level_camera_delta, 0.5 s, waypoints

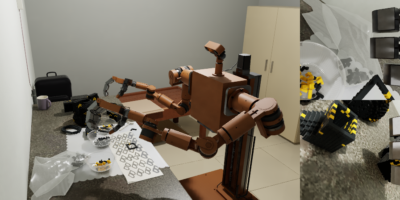R -275 731 2095, -14 86 -48, 66 -28 -70, 75, tips -131 -44 139, -176 -129 133, -155 -159 128, -130 -185 116. L -245 684 1392, -21 90 -38, -91 -32 -26, 45, tips -132 58 131, -151 120 120, -113 136 125, -88 160 115. Base. Head -9 43. Camera 868, 0 34 94, 100 0 0

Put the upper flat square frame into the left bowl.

R500500500500500500499t500500500i500500500r500500500 L510555400484500466499t500500500i500500500m500500500r500500500 B500500500
